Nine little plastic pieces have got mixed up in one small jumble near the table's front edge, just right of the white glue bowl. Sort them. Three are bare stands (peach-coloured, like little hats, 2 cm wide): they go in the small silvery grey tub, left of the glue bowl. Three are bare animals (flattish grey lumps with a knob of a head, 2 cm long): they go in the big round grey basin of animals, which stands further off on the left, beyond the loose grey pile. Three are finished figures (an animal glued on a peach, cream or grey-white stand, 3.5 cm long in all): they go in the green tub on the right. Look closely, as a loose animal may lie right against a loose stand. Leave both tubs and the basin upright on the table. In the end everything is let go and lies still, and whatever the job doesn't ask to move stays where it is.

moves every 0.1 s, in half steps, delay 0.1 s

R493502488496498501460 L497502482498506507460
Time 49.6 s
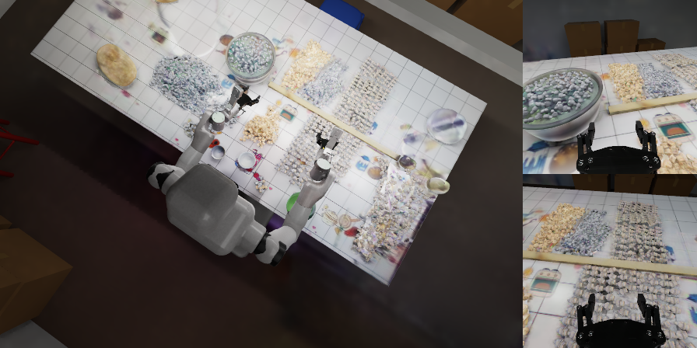C582 R579785331533560573591501459070e528774215 L487790391562530572576500435070e396782282

R486502475493496503460 L496506461498514511460
R482502464489492504471 L492508441498520518471
R480502460489492504490 L490512431495522521490
R481502456487490505500 L491510426496524523500
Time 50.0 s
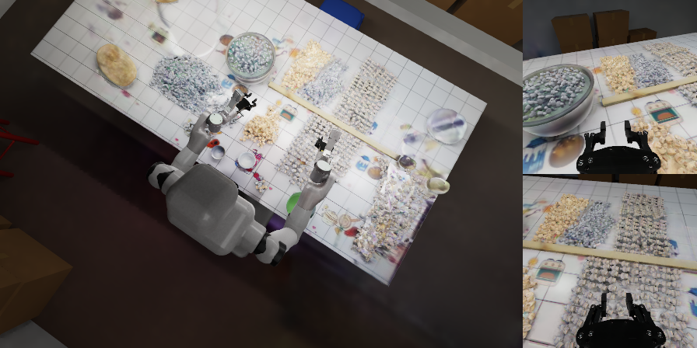C582 R575785326528565571593502462031e531773212 L486791382566537565569505427032e390780282

R479506450484488502500 L489508427498524522500
R487506445480488499500 L489510427498524522500
R486502447480486499500 L489512427496524523500
R487502449480488499500 L491512426496526523500
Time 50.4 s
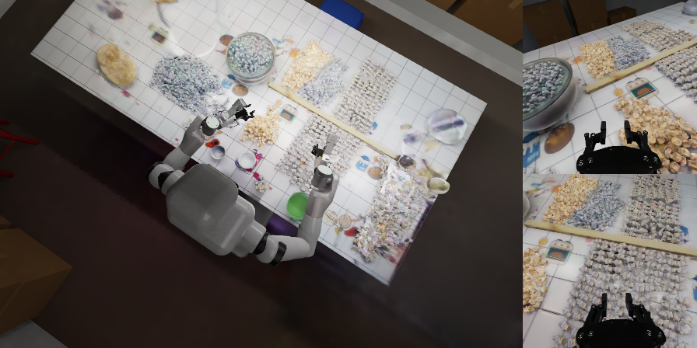C582 R569787317519573566595503470031e545764201 L484793368569549552554513417031e380777283

R485500450480490499500 L489512427498526522500
R481502452481490501500e556434468 L489512427499524524500
R484502453483490500500e549436470 L489514427497524525500
R486500452483492500500 L491512428498526522500
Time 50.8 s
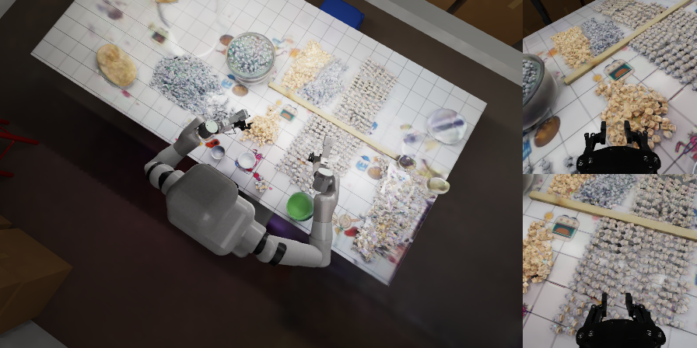C582 R564788306511582555597502478031e557751194 L481797351567564537534518408031e371771289

R482500453484494502500 L490510431499524524500
R480502454484494502500e528450483 L490512431499524524500
R480504454484494502500e530444482 L494510429498526522500
R484502453484496502500 L490512431499526524500
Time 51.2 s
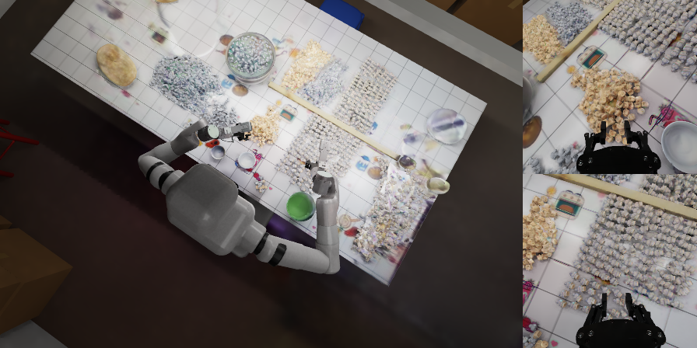C582 R559789298506588547598503481031e561744190 L479799338562574526517519403031e367766295

R482502453484496502500 L490512431499526524500
R480504454484496502500 L493512432501524523500
R478504455484496504500e521444488 L493514432501524523500
R478504455486496503500e522440489 L490514431499524526500e520374647
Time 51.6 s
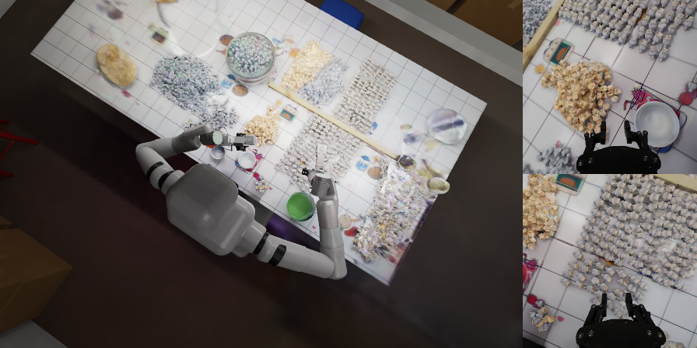C582 R554790288502593536598505483031e565736188 L477802323553584513496518402031e367759306

R484500455486496501500 L485514444503524531500e548364651
R483502455484496502500 L479516441505526535500e574374634
R478504455484496502500 L472522440506528536500e591386613
R478506455486494501500e511460496 L474522444507530534500e604404591
